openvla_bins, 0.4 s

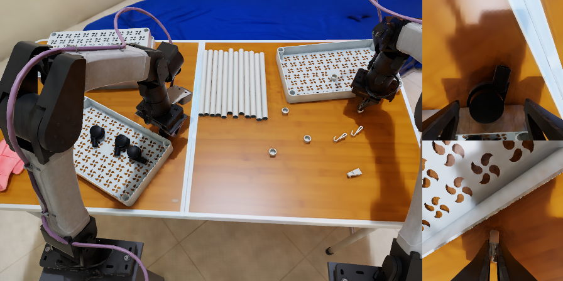R 416 -100 821, 4 51 86, 85 43 -29, 6. L -123 -35 798, 4 50 86, 82 47 -31, 64. Camera 704, -5 -50 -87

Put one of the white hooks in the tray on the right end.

111 105 111 136 118 107 0 128 126 130 132 128 127 184
